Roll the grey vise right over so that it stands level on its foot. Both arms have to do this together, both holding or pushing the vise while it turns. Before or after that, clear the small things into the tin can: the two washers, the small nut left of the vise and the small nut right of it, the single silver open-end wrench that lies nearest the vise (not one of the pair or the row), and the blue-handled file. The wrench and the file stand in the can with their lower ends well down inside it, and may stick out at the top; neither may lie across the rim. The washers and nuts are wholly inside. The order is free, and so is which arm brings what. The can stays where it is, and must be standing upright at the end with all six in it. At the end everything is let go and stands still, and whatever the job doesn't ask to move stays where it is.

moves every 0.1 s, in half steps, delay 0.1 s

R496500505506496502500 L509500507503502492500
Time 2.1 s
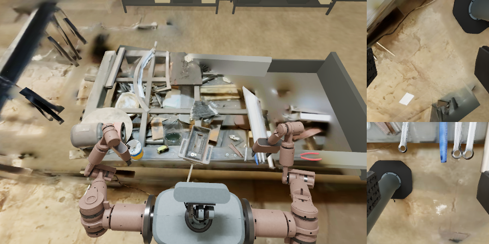C557 R618794376498600501600502496082e637762330 L409786367500600491574494433082e376754340

R494504505510490503500 L521498519508502486500
R486504512519480508500 L540500536514504473500e466494481
R478502518527472511500e545514459 L556500548518508463500e462502471
R473502525536464513500e665446428 L567500560524506453500
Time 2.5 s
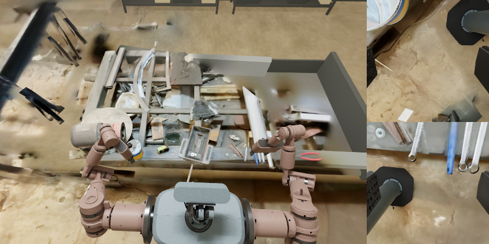C557 R615793379493599513600506507082e642761326 L415787373513599498570489430082e374755337

R471502528543456513500 L580500567527508445500
R478506518541454512500 L585500571527510442500
R487502517546456516500e659290396 L583500569525508441500
R484500518551456519500e599372395 L573500559522506449500
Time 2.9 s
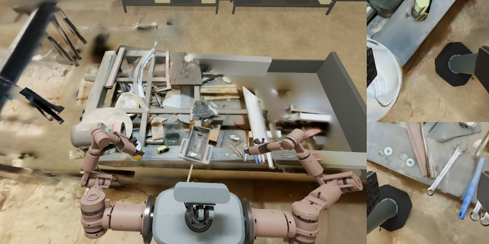C557 R605793386475590536592509539083e675739312 L432788387551585513557478421082e372763328

R480498520551454519500e558442403 L565500550519506456500
R476502514547458518500 L546496536513504470500
R473506512542462517500 L530494523508502481500
R473508509539464518500 L513492513504500488500
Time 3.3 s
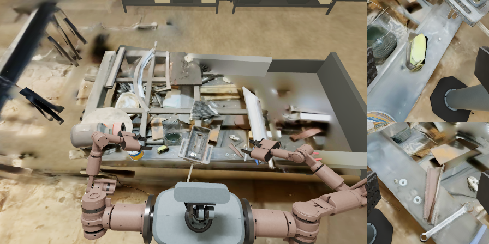C557 R598790391448566553570498571083e687726296 L443790396572567519547474415082e376771322

R469506511540462521500 L504492505
R469508511538464519500e471600472 L500492503
R472504514540464521500e460612479 L500490503
R480506510529474518500e463592486 L500490503
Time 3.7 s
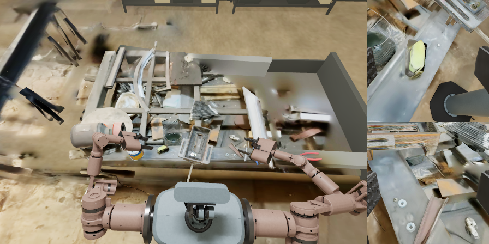C557 R591789393428547552550482585083e685737291 L444790397574564519546473415082e377772321

R486506505517486513500e469564494 L500494503
R494506501505496506500
R501508498
R504508498
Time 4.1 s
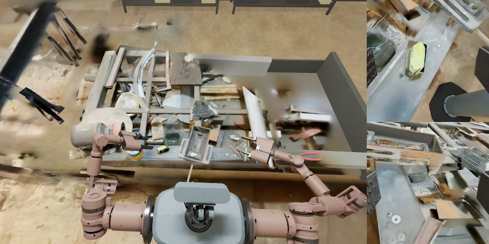C557 R589789395420535549543475587083e680748290 L444789397574564520546473415082e377772321

R504506498
R504506498
R504506498
R501504498
hold
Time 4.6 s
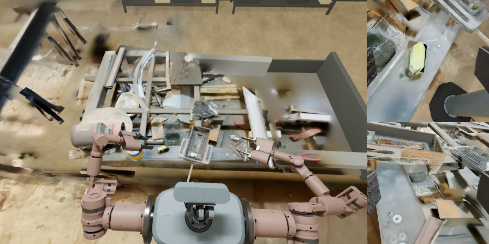C557 R589789394420535549543476587083e680749289 L444789397574564520546473415082e377772321

hold
R494506495505502496500 L508502496495498496500
R486508489509504492500 L518506493492494491500
R472516478518508483500 L534510489485486481500
R460522469527510478500 L546516483478480473500
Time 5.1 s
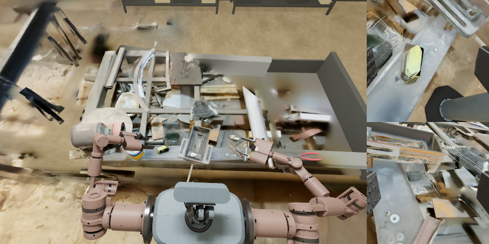C557 R587790394424536554544468584083e680749287 L447789397577561520548467419082e379774319

R447530457534514473500 L561522477473474466500
R438532449537516468500 L572524472467470461500
R429522448540516468500 L576526470465470460500
R421514442543516465500e461518586 L576526470466470459500
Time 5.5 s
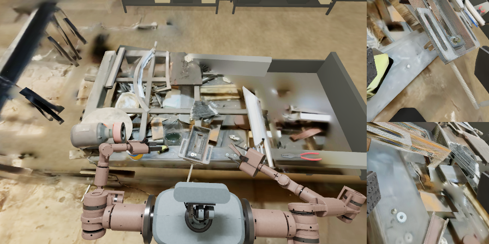C557 R577798385438536570543442569083e680749286 L460793392586545526550438440082e389783306

R409512432537516468500e427576562 L576524470466470459500
R404510428531514473500 L574526469465470460500
R405502434529514479500 L566524473470474464500
R407504433527512481500 L560520475473476469500
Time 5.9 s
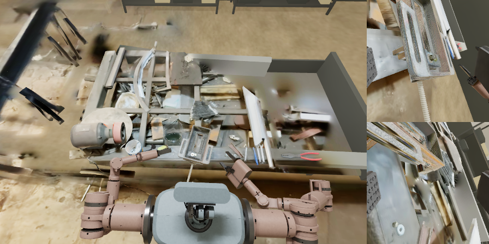C557 R561799374455526585532415543083e666762296 L476798387589527537539414468082e404791289

R420504440523510483500 L541514483482484478500
R432504450519510485500 L528508486488490486500
R452500468515506491500e430542489 L512504494493494492500
R467500477508504496500e455522503 L505504496e483500492
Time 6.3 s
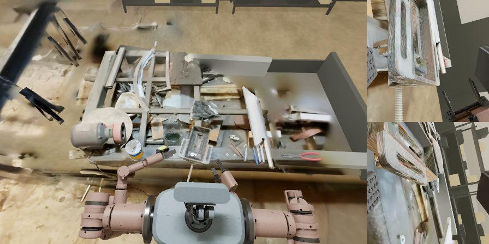C557 R546800363464516592522406525082e646779289 L483800385587519545529406484082e415792278

R484498488 Le478500498
R494498498
hold
hold
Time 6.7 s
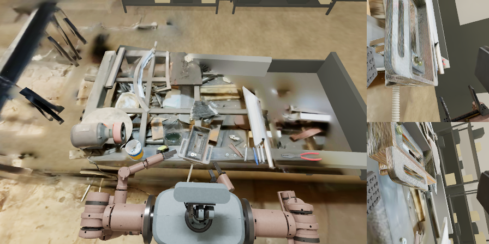C557 R543800361466514593521405522083e640782289 L484800384588518545528405484082e413792277

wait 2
R498504499502502497462 L499504502498502499462
R497510500506504495462 L499510502496502495462
R491518505513508490485 L499520504490504487485
R486528505515512484500 L501528506486506482500
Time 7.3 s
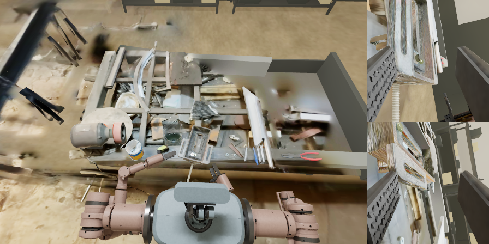C557 R543801362468512594518403518048e637783288 L484802384589516543524404486047e413792279

R482536507517514481500 L501532508483506479500
R478538508520516480500 L504538511482508478500e487498540
R481532518517514485491 L513530515486506482491e493498542
R480524525513510490491 L521524516488504486491
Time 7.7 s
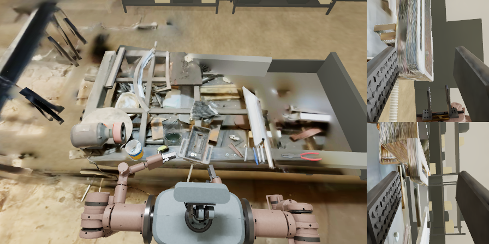C557 R540809364480503598505400504043e624788286 L485809385593508537510401497042e412792285

R486514537508506493500 L533514516493502492500
R487508546 L542508517
R491504544 L539502518
R494500541 L537502514
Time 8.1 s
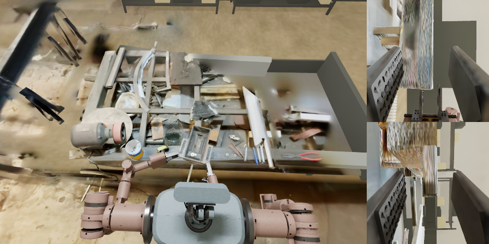C557 R537812371484499599502400500037e616789287 L491812389593505536505400501037e414792291

R496500528501500498485 L527502511501500498486
R498500519501500498485 L518500506501500498486e494498511
R498500509500500500494 L508500503500500500494e488498506
hold
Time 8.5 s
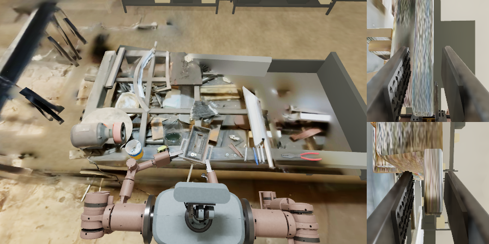C557 R537813376484499599501400499024e615788290 L497812391593504536504400500024e416791293

hold
hold
hold
R500500500500500500477 L500500500500500500486
R500500500500500500477 L500500500500500500486
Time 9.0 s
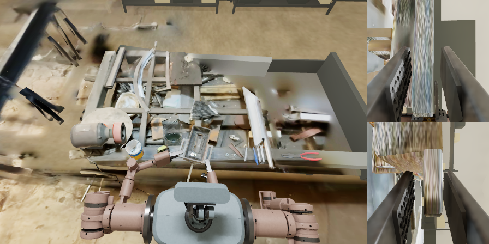C557 R536812376484499599501400499018e615788290 L497812391593504536504400500019e416791293

R499502502499500502489 L500500500498500499495
R500502500499500502489 L500500500500500500495
R500502500499500502489 L500500500500500500495
L500500500500500500504
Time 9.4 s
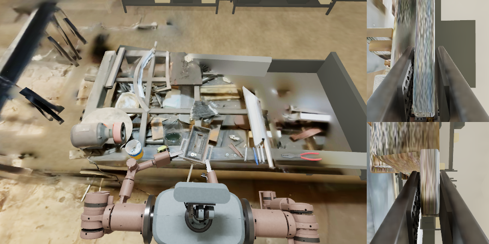C557 R536812376484499599500400499012e615788290 L497812391593504536504400500014e416791293

hold
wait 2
R499498502498500499490 L497500500500500497500
R496494502498500496490 L494502501496500495500
R493490502498498493490 L494504498496500492500
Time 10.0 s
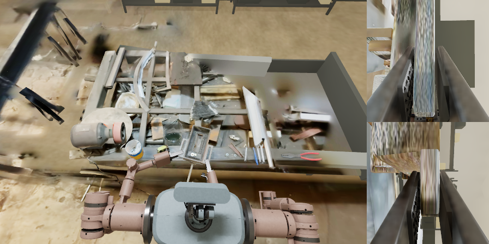C557 R536812376484500599500400500012e615788291 L497812391593503536503400500013e416791294

R494488505496498492490 L492504497496498492500
R496488505498494493490 L491502495495494494500
R498490503499492494490 L492500491495492496500
R501492506499490494490 L494500488496490499500
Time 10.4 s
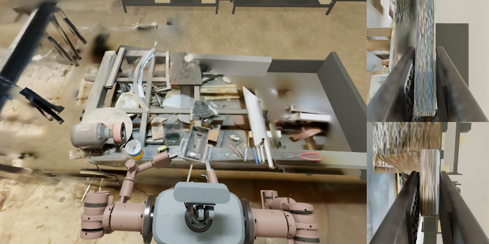C557 R535812377481504598497400503013e618787292 L495812390593499538499400501012e416792292

R499492507500488497490 L494502485496488499500e493504454
R499494507501488498490 L495502484497486498500e492502448
R499494507501486498490 L495504481496486499500
R501494508501484498490 L495502481496486499500
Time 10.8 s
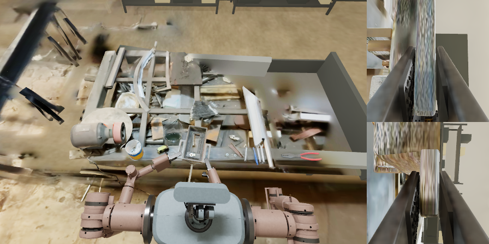C557 R535811378472505596496400504013e624785295 L494812388588500547498400502013e416792282

R501494508501484498490 L496500479496486499500
R501494508501486498490 L497502478496486499500
R501492508501484498490 L498502476498484499500
R503494510501484498490e535472537 L499502479498484499500e503492447
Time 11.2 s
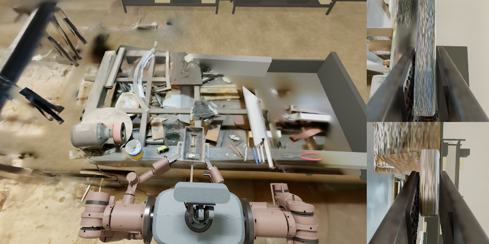C557 R535811379461506592495400505013e632782300 L493812385583501556498400503013e419792271

R503496510501486498490 L502502478497486498500e496492449
R500494510501486498490 L500504477497486498500
R501494508503486500490 L500502480498486499500
R502498507503488500490 L503502482498488499500e503490464
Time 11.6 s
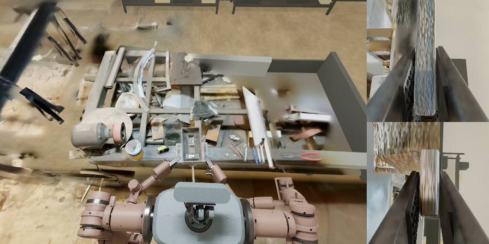C557 R535811380451506587495400504013e638777306 L492812381576500566498400503013e421790261

R502500507503490500490 L503502482500490500500e493492469
R504502508505492504490 L504502485499492504500
R505506506502492507490 L506500489499494507500
R506508505504496505490 L506500492501496506500
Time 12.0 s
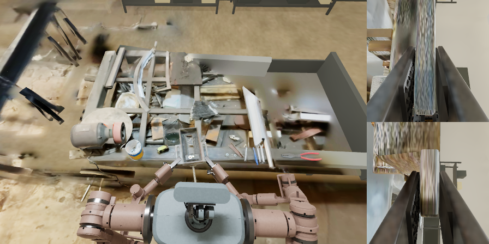C557 R535812381445504583497400503013e641774310 L493812379570502571500400502013e422788255

R506508502505498506490 L505500494501498506500e476500494
R502502501505502504519 L504500498500502503518e462504506
R502500501499504502520 L501502498502506501518
R502500501499514502509 L499500507502516501507
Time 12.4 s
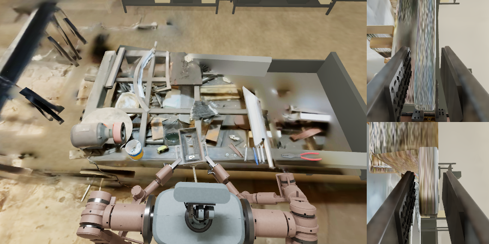C557 R536812382444499583501400499026e639774310 L493813377570504571503400503027e418788255

R502500501500524500500 L499500514501526498500
R500502497499530502500 L497498520503536500500
R500502497499536502500 L496498525503544500500e430510626
R497502498498536503500e416546435 L494498528504542501500
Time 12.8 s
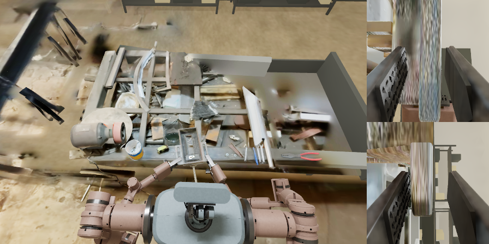C557 R537811383461499592500400498030e631780303 L494813379584502554502400502030e408791269

R494500495499534504500e413538440 L494496528504540498500
R498502496499526502500 L497494520502530497500
R495500496499518502500 L498494519501520498500
R498500499499510502500 L499496512500510500500
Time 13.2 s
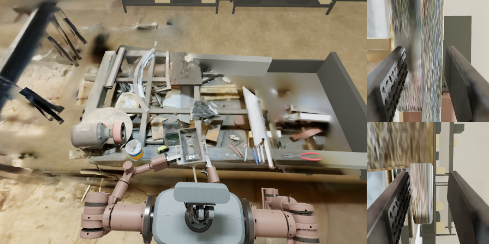C557 R536811383481499598501400499030e617787294 L493813383595501531501400500030e401790292

hold
hold
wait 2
R497500498500502500493 L499500502500502500494
R495500496500504500493 L498500503500504500494
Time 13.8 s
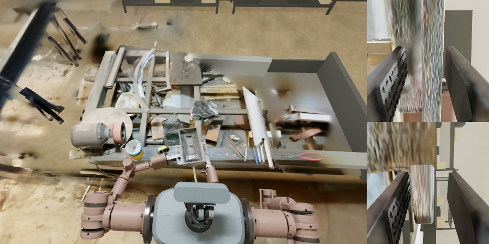C557 R536811383485499599501400499029e614788293 L493813384596501528501400500029e400789296

R497500498500502500473 L498498503500502500481
R498500499500500500475 L499498502500502500483
R500498500502500501489 L500500500500502500495
R500498500502502501489
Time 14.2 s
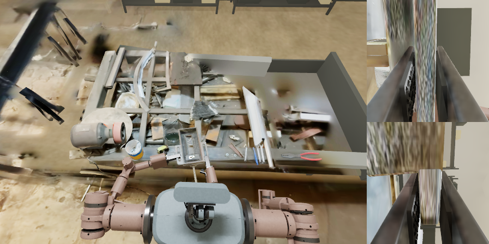C557 R536812382486500599500400500012e612788292 L493812385596500526500400500012e400789298

R500498500500502503489
hold
hold
R503500500 L500498500500500503500
R504500501499500507490 L504492501499500507500
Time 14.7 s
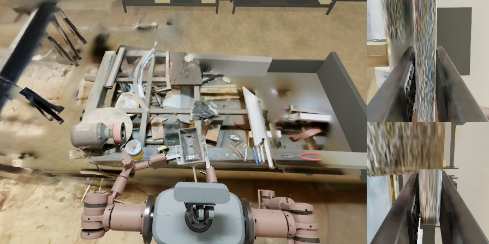C557 R536812382486499599500400499012e612788292 L493812385597501526501400500012e400789298

R506502502499500512490 L506490499498500509505
R509502502497500518490 L509482502499500512500
R510504500496500525490 L512478501499500517500
R512506501496500528490 L514474501500500520500
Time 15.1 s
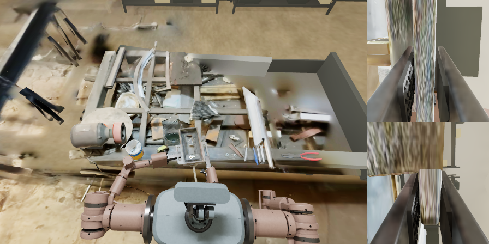C557 R537812382486500599505400500012e613788292 L494811385596510526509400502013e396788297

R514506501497500530490 L517470501498500522500
R516508502494500534490 L523468503498500526500
R518510503493500535490 L524466506498500532500
R518514503495500536490 L528462506500500533500
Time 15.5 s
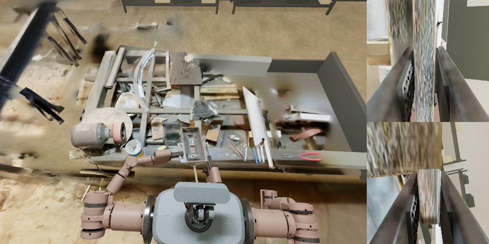C557 R540814383486500599525403503013e615788292 L498804385593527525527404505014e391785302

R516514502495500536490 L534462506500502533500
R516516502495500536490e508502486 L537466508500502533500
R514518501493500538490e508502483 L541464509498502532500
R514518501492500537490 L543466510497502533500
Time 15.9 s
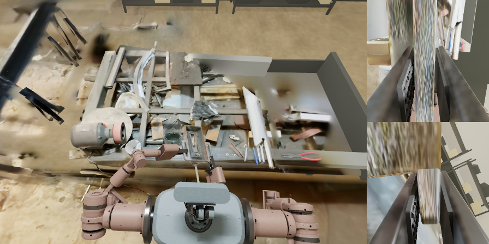C557 R544816384486500599547412506013e618788291 L505797386584549524549413508014e394780316

R514518501493500535490 L544466511498502532500
R510518500494500534490 L545472510498502532500e583458579
R510518500494500534490 L544476509498502529500e586452575
R507516501495502529490 L541478509499502524500
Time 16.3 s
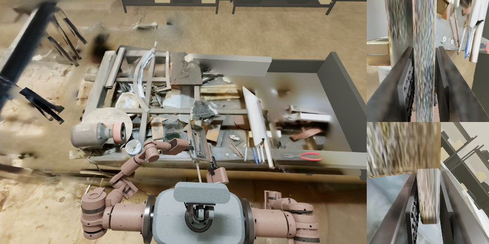C557 R547820384486501599567427510013e619788290 L514792388570568521568427510013e408772333

R504514501495502526490 L537482508497500523500
R503514500496500522490 L531488506498500519500
R501512498497500520490 L526490505498500516500
R501508498497500518490 L519492505499500514500
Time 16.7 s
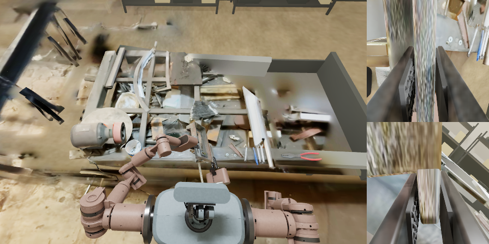C557 R549822384487501599579439511013e619788290 L521789389559578520578439511012e421763344

R501508498497500518490 L518492503499500512500
R500506500497500518490 L518494503499500512500e520456530
R500506500498500519490 L516496502499500512500e518452532
R500504500498500519490e496502489 L515492504500500513500
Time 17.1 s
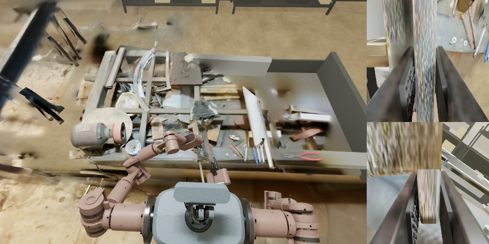C557 R549824384487502599584447512013e619788290 L525788389551584518584446511012e428755349

R500502500499500517490e496502489 L515490504500500513500
R502500501501500518490 L517490501500500513500
R499500502500500520490 L522488502500500513500e530448523
R500502500497500523490 L529486502500500513500e534436524
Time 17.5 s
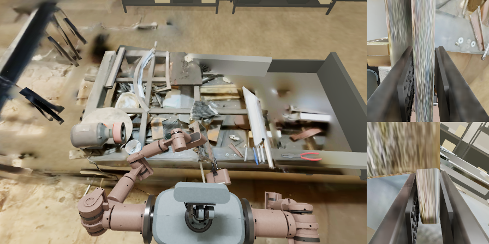C557 R550825384487500599588454512013e619788288 L527788389542589518589455512014e434747353

R502502501496500528490 L532482507502500514500
R502502501496500535490 L545478510502500504508
R503500500496500538490 L557476508502500494500
R504502501494500541490 L565478507503500487514e519468505
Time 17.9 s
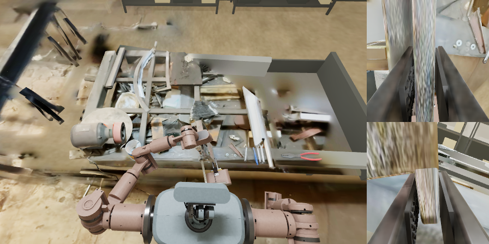C557 R550825384487500599595470512014e619788289 L534785391536591518591461512013e442736355

R504502501493500545490 L575478508503500482500e514468505
R504502501494500544490 L574484509503502482500
R506502499494500544490 L575486508502500481500
R503500500495500536490e505502486 L569492505501500483505
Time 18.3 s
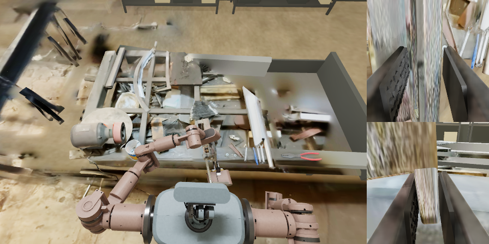C557 R552825385488499599599501512014e620788289 L549781394547586521586450511027e447732355

R503502500496498532490e505502486 L562496505502500484505e514486498
R503502500496498525490 L549498502501500488500e505482504
R500500500497500518490 L534504506502500491500
R498500499499500512490 L520502503
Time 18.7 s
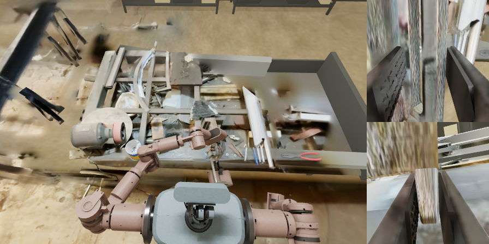C557 R553824385487499599596523512014e621788287 L561780395556580522580441510032e450730354

L513500500e498484506
L506500499e497482508
R496502499
hold
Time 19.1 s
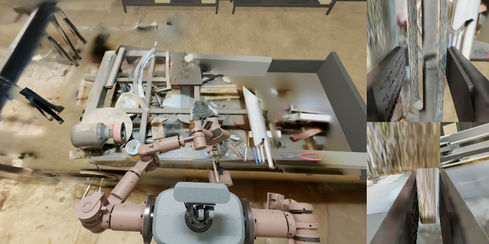C557 R553824385488499599596527512013e621788287 L564780395558579522579439510032e451729355

hold
hold
L497494498501502498506
L492490497501502498506
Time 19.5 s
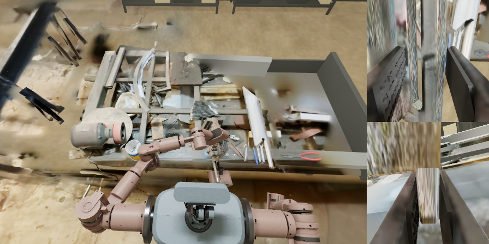C557 R553824385488499599596526512013e621788287 L564780395558579522579439510034e450728355

L485482496504502498500
L479476494507504498500e461482521
L474476495518512493500e438492525
L467476497527518491500
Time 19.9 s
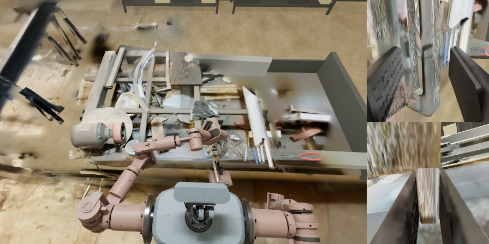C557 R553824385488499599596526512013e621788287 L561776393561576524577437504037e443729357

L466486499537526485519
L464498500546532480519
L462506501550534478505
L463508502552538475500
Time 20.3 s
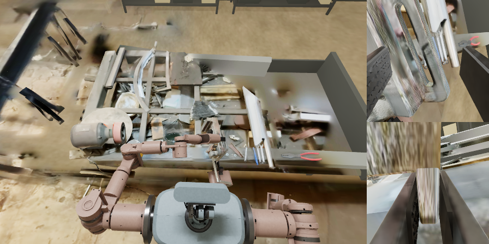C557 R553824385488499599596526512013e621788287 L555772393575559530566432468056e425737359

L463514502552536475500
L463516502554534476500
L462524501557532476500
L464526500558528474500
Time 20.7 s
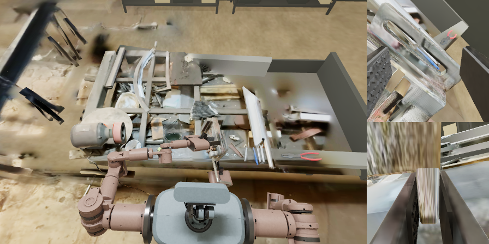C557 R553824385488499599596526512013e621788287 L549773392592531524538446425056e406749353

L466536499558524474500
L470538497558522474500
L474534498551518476500
L478530498543516480500
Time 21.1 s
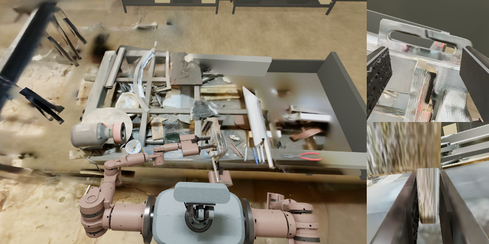C557 R553824385488499599596526512013e621788287 L542779393599504515515481403056e401758346

L487520497530512488500e535510497
L491514498519506492500
L497504498508502496500
hold
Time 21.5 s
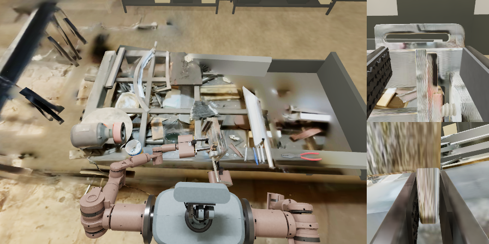C557 R553824385488499599596526512013e621788287 L539783392600493507507500400056e407761344

hold
hold
hold
L503502500501498496492
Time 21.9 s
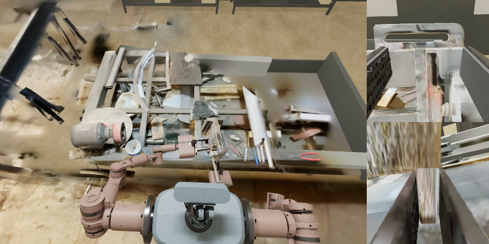C557 R553824385488499599596526512013e621788287 L539783392599492507507501400056e408762344

L506504499502498491492
L512508497501496486500
L520508498501492483500
L530510498499492484500
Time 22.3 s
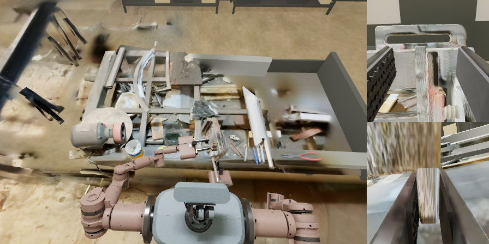C557 R553824385488499599596526512013e621788287 L541784392598485509509501400049e413765341

L538508497498494486500
L540502498499498492500
L538498499
L528498499501500498484
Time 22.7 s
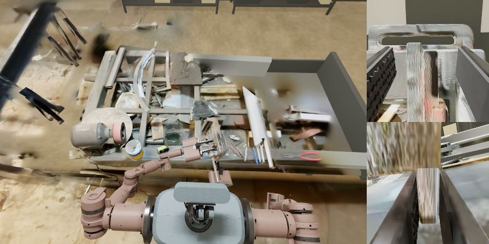C557 R553824385488499599596526512013e621788287 L548785392597477513513500401049e426769336

L518498499501500498484
L510500500500500500494
hold
hold
